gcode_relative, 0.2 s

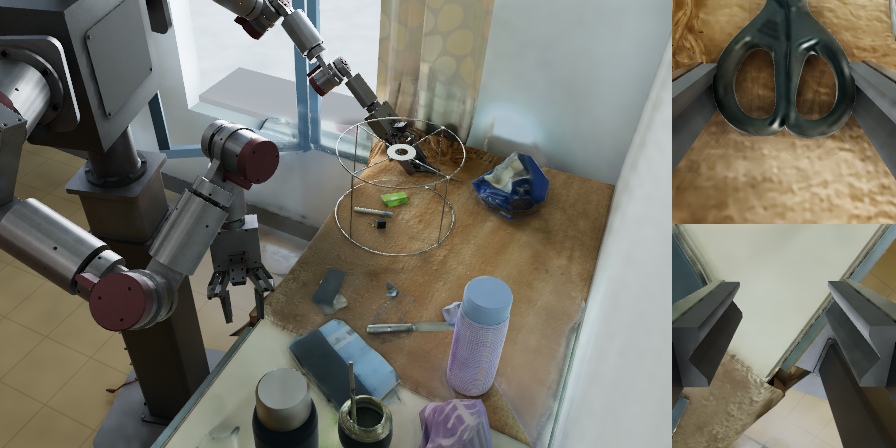R 340 -312 181, 4 -10 -99, -94 -35 0, 45. L 594 452 17, 67 -24 -70, -33 -94 0, 61. Camera 650 -1019 1041, -15 75 -65, 98 19 0

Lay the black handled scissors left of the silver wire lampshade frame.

T1 G91 G1 X0.0 Y0.0 Z0.0 A0.0 B0.0 C0.0 S44.9
T2 G91 G1 X0.2 Y0.1 Z-1.1 A0.0 B0.0 C0.0 S20.1
